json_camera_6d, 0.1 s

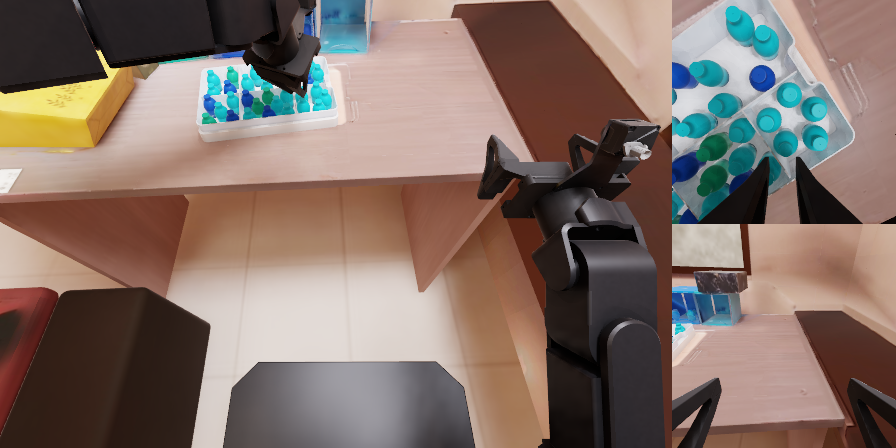R 249 -100 375, 2 -85 53, 100 0 -3, 99. L -68 -235 519, 15 20 97, 91 36 -21, 21. Base. Camera 400, -1 -50 -87
{"right": {"position": [0.249, -0.100, 0.375], "rotation": [-0.024, -0.534, -0.845, 1.000, 0.001, -0.030], "gripper": 0.099}, "left": {"position": [-0.068, -0.235, 0.519], "rotation": [0.389, -0.912, 0.133, 0.909, 0.357, -0.214], "gripper": 0.021}, "base": [0.000, 0.000, 0.000]}

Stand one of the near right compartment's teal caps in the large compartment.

{"right": {"position": [0.249, -0.100, 0.375], "rotation": [-0.025, -0.533, -0.846, 1.000, 0.000, -0.030], "gripper": 0.099}, "left": {"position": [-0.066, -0.236, 0.519], "rotation": [0.392, -0.911, 0.129, 0.908, 0.360, -0.216], "gripper": 0.022}, "base": [0.000, 0.000, 0.000]}
